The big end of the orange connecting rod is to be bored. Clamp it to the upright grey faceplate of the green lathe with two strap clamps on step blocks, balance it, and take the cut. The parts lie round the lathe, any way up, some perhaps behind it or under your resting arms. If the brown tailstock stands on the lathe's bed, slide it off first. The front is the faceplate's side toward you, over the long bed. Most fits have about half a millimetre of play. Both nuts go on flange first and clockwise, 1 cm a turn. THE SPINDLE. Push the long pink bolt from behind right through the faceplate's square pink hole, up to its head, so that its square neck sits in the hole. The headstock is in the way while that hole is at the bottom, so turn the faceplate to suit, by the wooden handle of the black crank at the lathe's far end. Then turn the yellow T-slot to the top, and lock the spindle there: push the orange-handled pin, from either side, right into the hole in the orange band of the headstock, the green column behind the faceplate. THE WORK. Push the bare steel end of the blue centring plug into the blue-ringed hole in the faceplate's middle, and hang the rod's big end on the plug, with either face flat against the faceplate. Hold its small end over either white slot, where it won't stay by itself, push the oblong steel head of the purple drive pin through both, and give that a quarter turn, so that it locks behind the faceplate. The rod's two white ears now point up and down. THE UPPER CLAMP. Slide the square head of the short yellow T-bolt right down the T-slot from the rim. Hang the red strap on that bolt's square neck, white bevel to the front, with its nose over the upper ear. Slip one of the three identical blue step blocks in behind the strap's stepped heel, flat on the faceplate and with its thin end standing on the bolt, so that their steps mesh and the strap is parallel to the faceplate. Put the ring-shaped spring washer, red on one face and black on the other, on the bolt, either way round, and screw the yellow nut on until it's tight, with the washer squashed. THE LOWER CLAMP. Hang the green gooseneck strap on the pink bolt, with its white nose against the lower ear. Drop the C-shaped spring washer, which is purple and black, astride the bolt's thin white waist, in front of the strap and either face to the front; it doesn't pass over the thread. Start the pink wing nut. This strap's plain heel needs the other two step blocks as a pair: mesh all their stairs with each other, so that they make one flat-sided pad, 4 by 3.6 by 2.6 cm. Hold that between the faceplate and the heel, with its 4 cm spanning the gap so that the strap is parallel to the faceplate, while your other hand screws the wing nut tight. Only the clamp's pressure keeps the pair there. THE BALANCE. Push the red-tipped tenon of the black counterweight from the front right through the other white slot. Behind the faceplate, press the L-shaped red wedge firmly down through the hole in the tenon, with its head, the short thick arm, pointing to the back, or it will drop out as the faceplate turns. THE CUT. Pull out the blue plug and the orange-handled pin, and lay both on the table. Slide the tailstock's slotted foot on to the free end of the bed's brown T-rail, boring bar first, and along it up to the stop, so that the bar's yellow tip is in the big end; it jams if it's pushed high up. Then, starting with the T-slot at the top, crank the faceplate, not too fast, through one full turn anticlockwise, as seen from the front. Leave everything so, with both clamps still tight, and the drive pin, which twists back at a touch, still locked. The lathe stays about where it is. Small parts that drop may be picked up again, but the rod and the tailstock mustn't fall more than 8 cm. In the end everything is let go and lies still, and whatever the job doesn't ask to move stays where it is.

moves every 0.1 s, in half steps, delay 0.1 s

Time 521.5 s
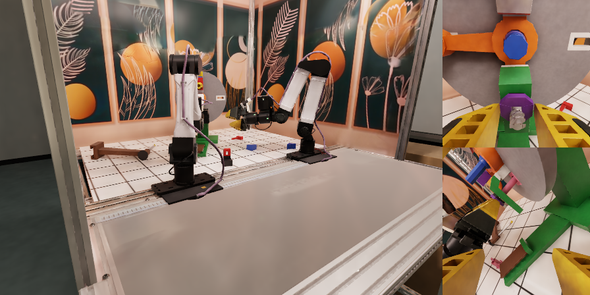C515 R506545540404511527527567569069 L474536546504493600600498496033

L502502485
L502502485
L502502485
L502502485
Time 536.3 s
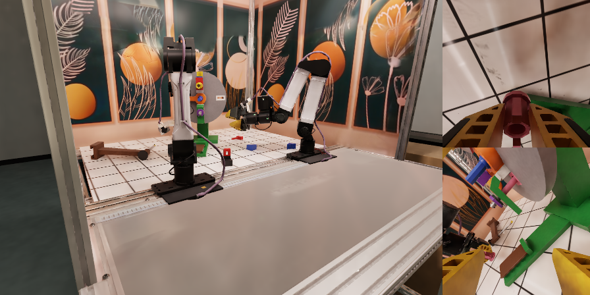C515 R506545540404511527527567569069 L458566505498598519468481593022

L527454563564514508490
L525444572568514509490
L520442569566512508490
L519440565562510509490
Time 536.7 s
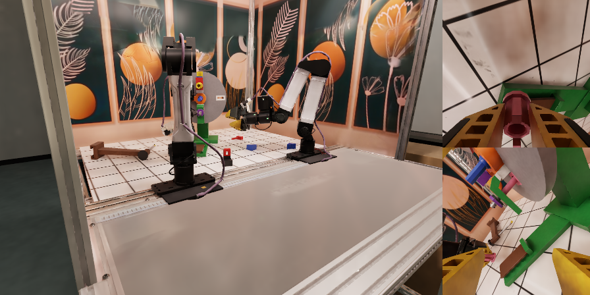C515 R506545540404511527527567569069 L461565507496592539473461588022

L516440562560510507490
L517438560560510507490
L515436558560510507490
L517432560560510509490
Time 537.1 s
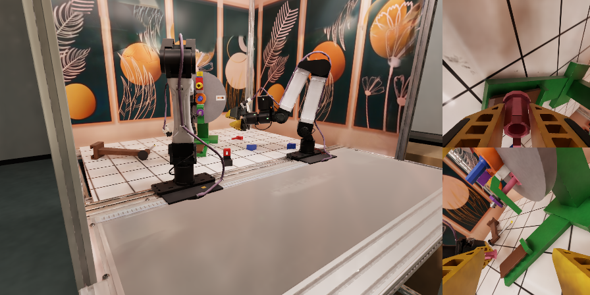C515 R506545540404511527527567569069 L462564511495583556476445580022

L515426560560510509490
L515422560563510511490
L514418556563510513490
L516416556563512513490
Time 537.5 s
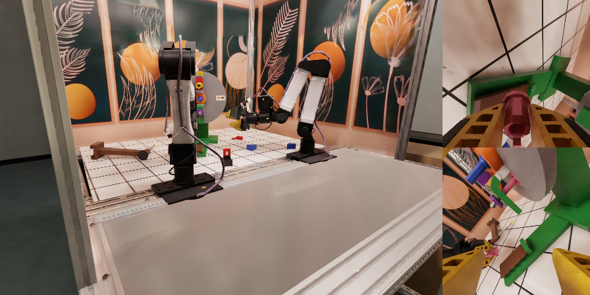C515 R506545540404511527527567569069 L463563514494572569478432570022

L518410555563512513490
L520406555566512514490
L521402550566512514490
L523400548566512514490
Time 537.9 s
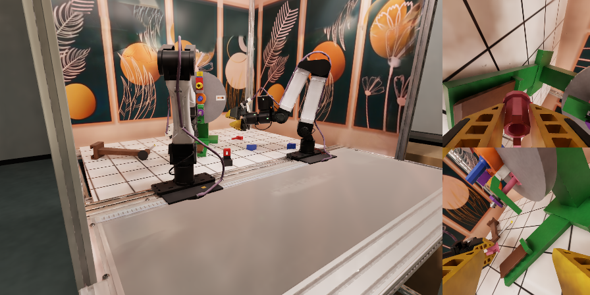C515 R506545540404511527527567569069 L464560517494559580483420558022

L524398544566512514490
L525398541566512514490
L527400534564512515490
L528398530564512515490
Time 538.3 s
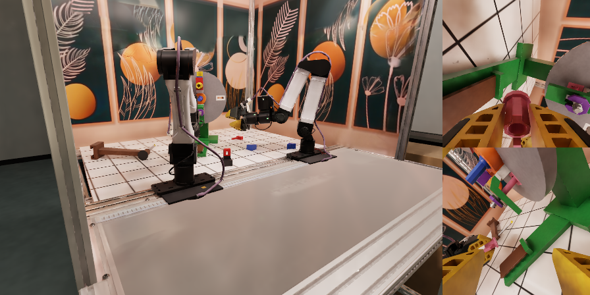C515 R506545540404511527527567569069 L466556520494543590487410542022

L529392526566512514490
L530388521566512514490
L532384519566512514490
L531380517568510514490
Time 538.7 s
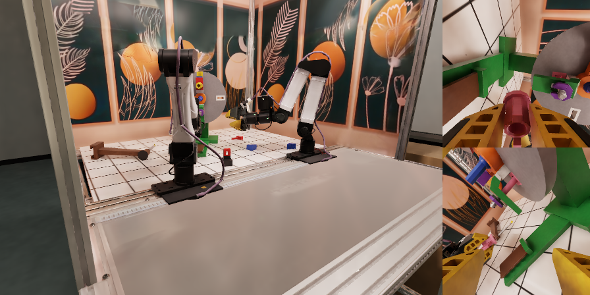C515 R506545540404511527527567569069 L469551523497525597493403525022

L529388526561510511490
L527398532554510509490
L522404531546508509490
L521404534541508508490
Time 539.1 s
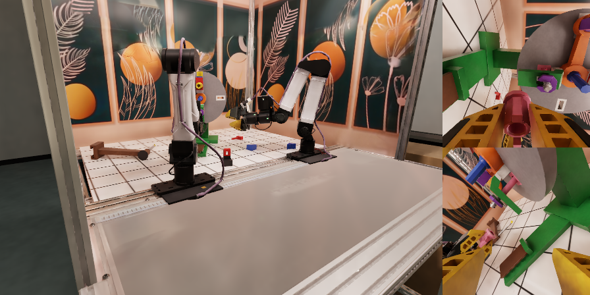C515 R506545540404511527527567569069 L471548526498514599496401514022

L521404534539508507490
L519414532534508506490
L518426530531506507490
L518430529528506505490
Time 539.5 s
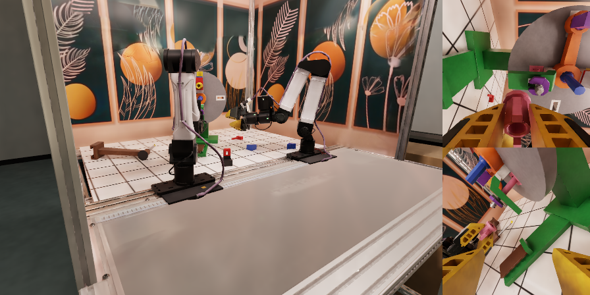C515 R506545540404511527527567569069 L471545529498509600496400509022

L516430529528506505490
L514428523528506505490
L515430519528506505490
L516432513528506505490
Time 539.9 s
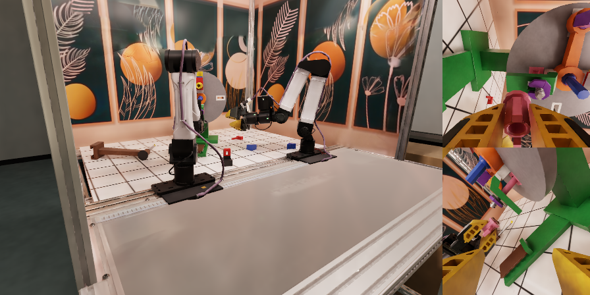C515 R506545540404511527527567569069 L471545532498508600496400508022

L516434513526506506490
L515432511526506506490
L515430511528506505490
L515436509526506506490
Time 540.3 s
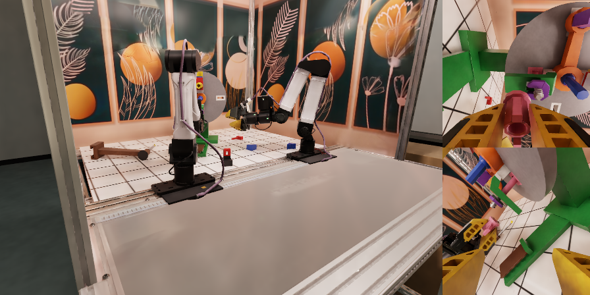C515 R506545540404511527527567569069 L471543533498507600497400507022

L513450503521506503490
L511466501513504503490
L508480500508504500490
L506490499
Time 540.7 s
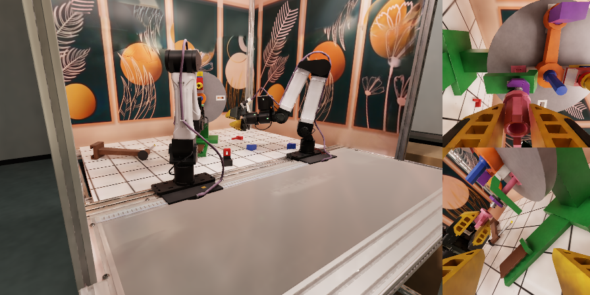C515 R506545540404511527527567569069 L472537534499497600499400497022

L504494499
hold
hold
hold
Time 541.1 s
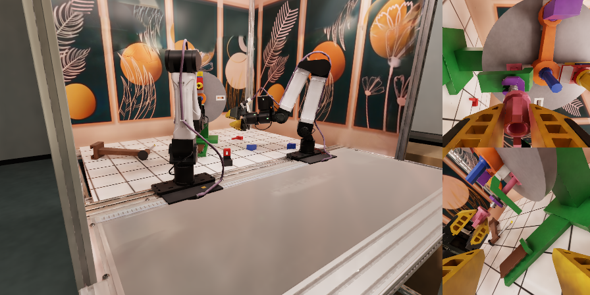C515 R506545540404511527527567569069 L472536534500496600499400496022

L501506504
L502508510
L505510513
L504512515
L500512515
L497508511
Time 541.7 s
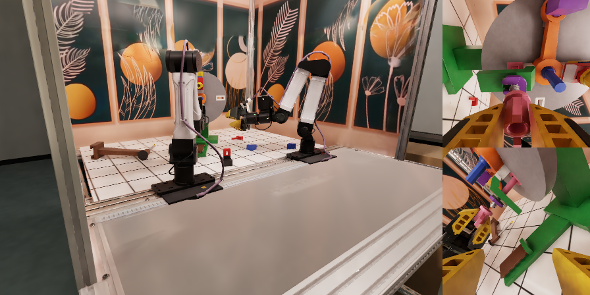C515 R506545540404511527527567569069 L473536536501496600499400496022

L496506507
L495508505
L497510503
L497510503
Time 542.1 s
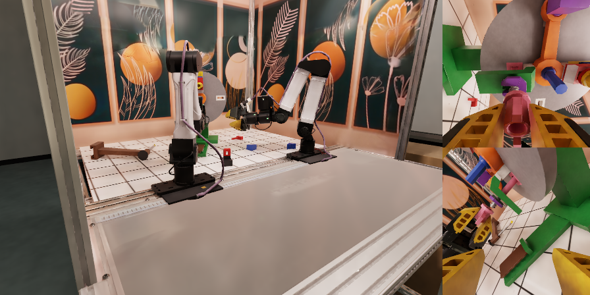C515 R506545540404511527527567569069 L474536536501496600499400496022

L497508503
L497506503
L496504501
L496502501
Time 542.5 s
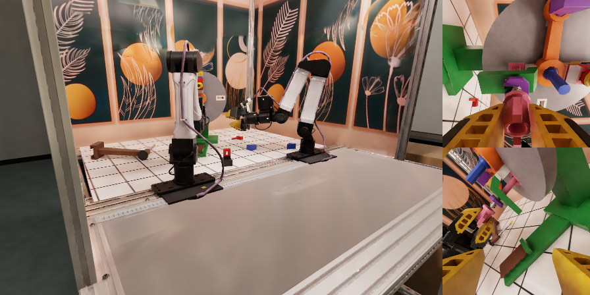C515 R506545540404511527527567569069 L474537537501496600499400496022

L496502501
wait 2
L496502499
L494502500500496500490
L496502499
hold
L494500500
L494500500
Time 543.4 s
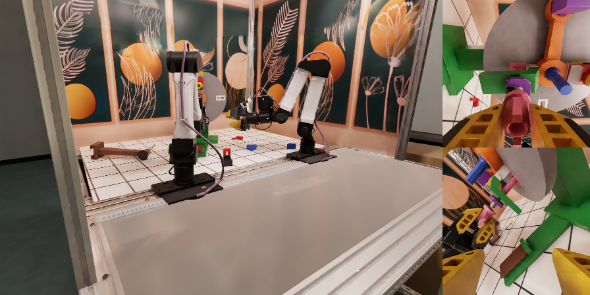C515 R506545540404511527527567569069 L474537537501497600499400497022

L496498499
L496498499
L496498499
hold
hold
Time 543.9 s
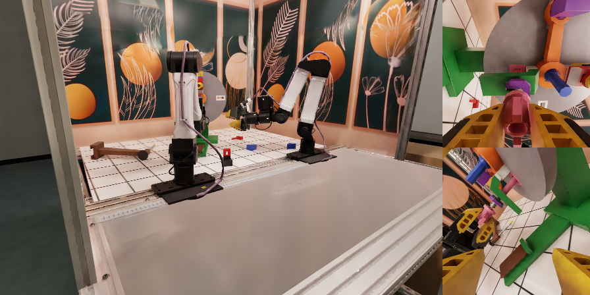C515 R506545540404511527527567569069 L473537537499496600499400496022

hold
L500498502
L501498504
L501498506
L500498508
L500500508499500511490
L500502508498500523490
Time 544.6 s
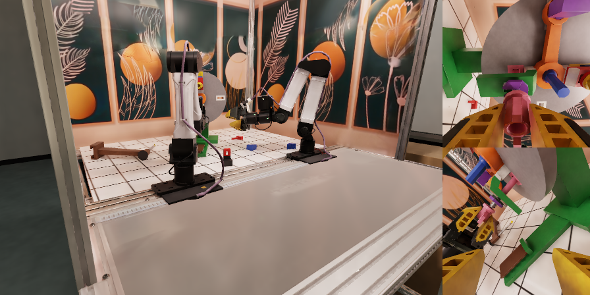C515 R506545540404511527527567569069 L473537537499495600499400495022

L502506508497498536490
L502508508495498545490
L504508507496498550490
L502508508495498553490
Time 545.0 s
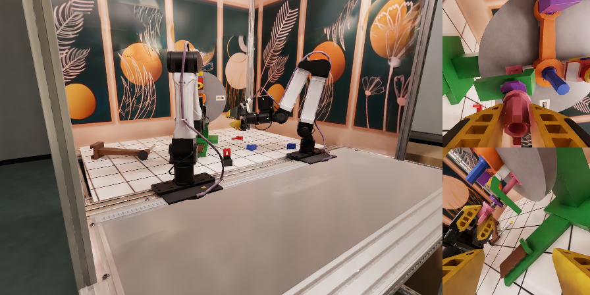C515 R506545540404511527527567569069 L473536538499495600513401495022

L502508508496498540490
L502508508497500528490
L504508507496500516490
L504506507497502511490
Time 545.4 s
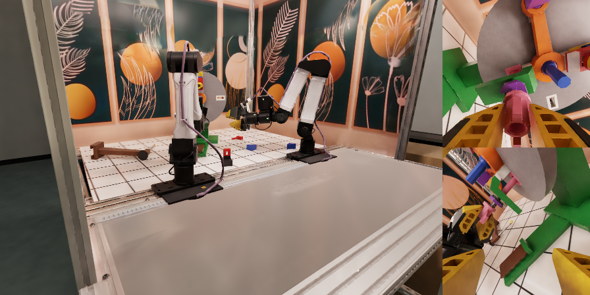C515 R506545540404511527527567569069 L473536538499495600529404495022

L504506507496502507490
L502508508495502505490
L504506507497502505490
L504506507
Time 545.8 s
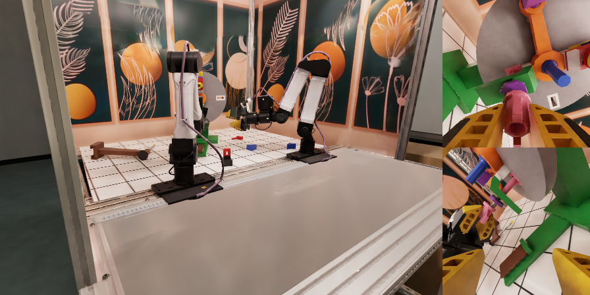C515 R506545540404511527527567569069 L473536538499495600531405495022

L504506507495500514490
L503506505496500524490
L503506505496500532490
L501506504495498538490
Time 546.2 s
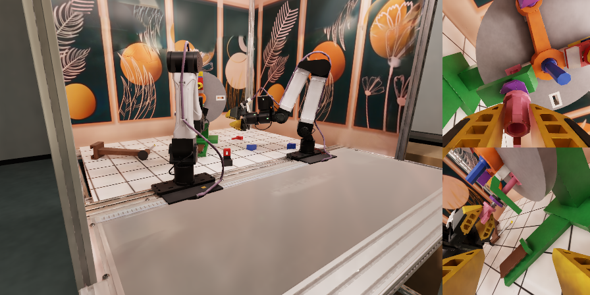C515 R506545540404511527527567569069 L473536538499495600537407496022

L503506505496500540490
L503506505496500542490
L503506505497498544490
L501504506497498546490
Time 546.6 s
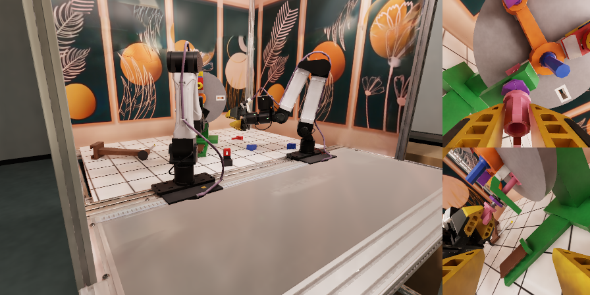C515 R506545540404511527527567569069 L473536538499495600554416497022

L501504506498498548490
L503504505498498548490
L503504503498498548490
L502502500498498548490
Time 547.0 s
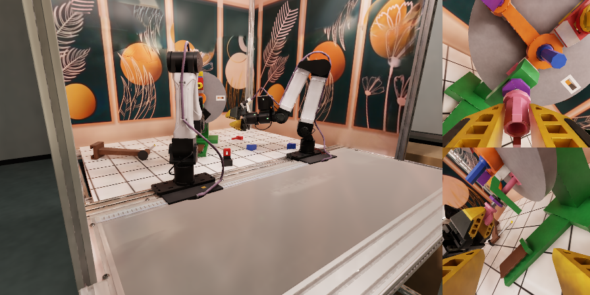C515 R506545540404511527527567569069 L473536538499496600571430498022

L503502495498498548490
L502502493498498550490
L503502495498498550490
L501502498498498550490
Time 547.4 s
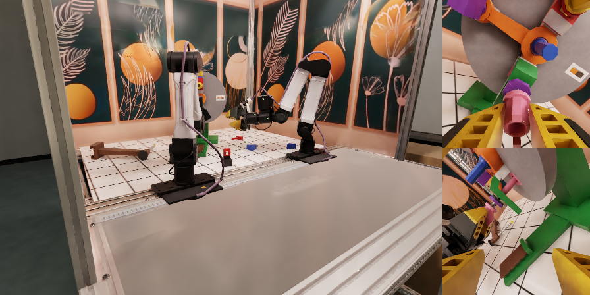C515 R506545540404511527527567569069 L473536538499496600586448499022

L502502500498498548490
L502502501498498548490
L503502503498498548490
L501504506496498549490
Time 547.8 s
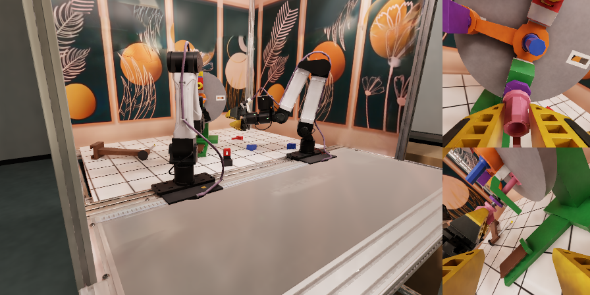C515 R506545540404511527527567569069 L473536538498495600595470500022

L502506508496498549490
L502504510496498549490
L504506509496498549490
L504504507496498549490
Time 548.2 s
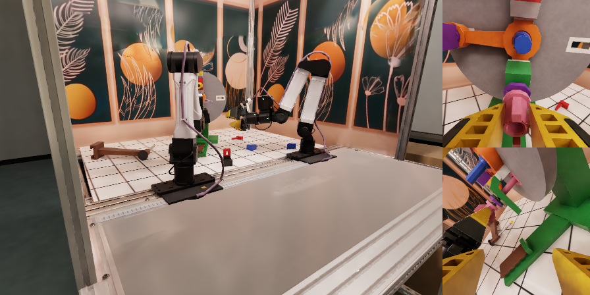C515 R506545540404511527527567569069 L473536540498495600600496501022

L503506503497500536490
L501506506497500521490
L502504508499502511490
L502504508
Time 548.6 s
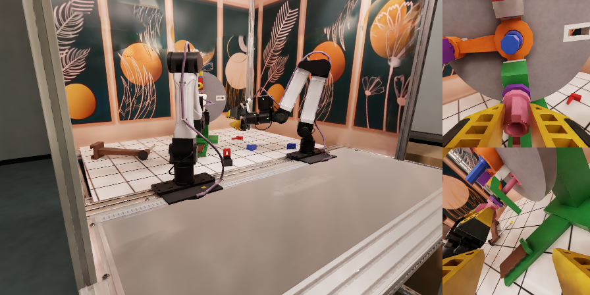C515 R506545540404511527527567569069 L473536540498495600600510502022

L500500500500500500490
hold
L500500498
L501500496
L500500494
L500500492
L499500490
L499500490
L498500486
L498500486
L498500486
L499500488
L499500488
L498500486
L498500486
L497500486
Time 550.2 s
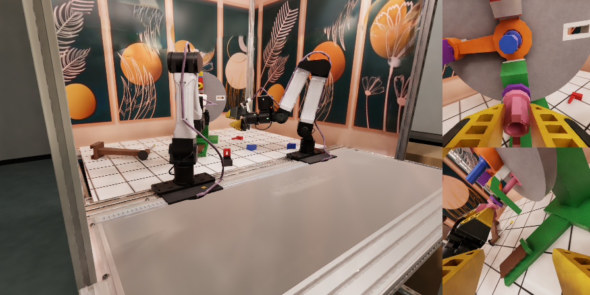C515 R506545540404511527527567569069 L473536540498495600599511502022

L498500490
L499500494
hold
hold
